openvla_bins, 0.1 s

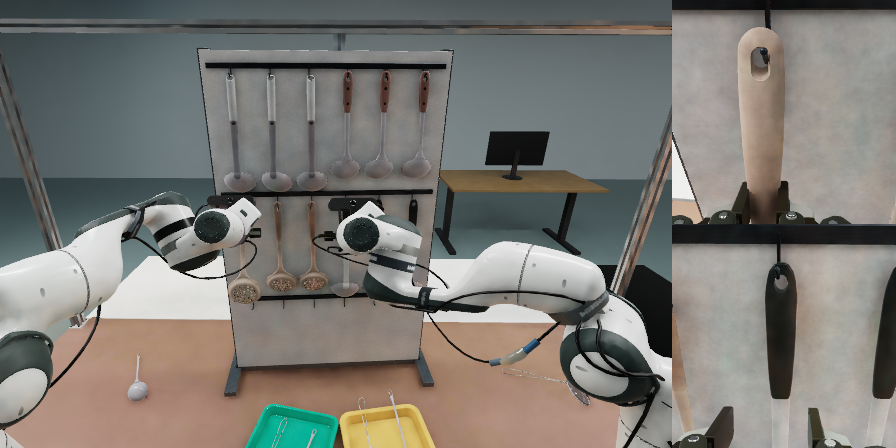R 35 34 1085, -4 3 100, 100 -2 4, 51. L -282 32 1125, -7 7 100, 100 -1 7, 20. Camera 1057, 0 -92 -38

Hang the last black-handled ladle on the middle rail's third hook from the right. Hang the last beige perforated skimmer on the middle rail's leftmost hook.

128 128 128 128 128 128 148 128 130 129 128 128 128 0
